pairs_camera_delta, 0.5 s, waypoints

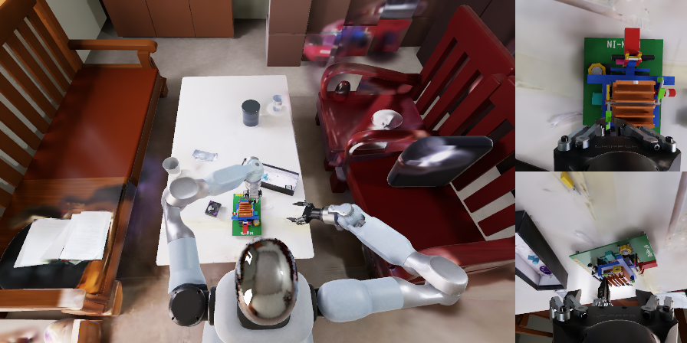R 156 188 1271, -73 2 68, -43 76 -48, 78. L -28 168 1401, -3 58 81, -100 1 -4, 14. Camera 1383, 2 -53 -85

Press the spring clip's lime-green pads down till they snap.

R: position x=+0 y=+0 z=+0 grip=+1 | L: position x=+3 y=-3 z=-6 rotation rx=+0.1 ry=+0.5 rz=+0.1 grip=-1
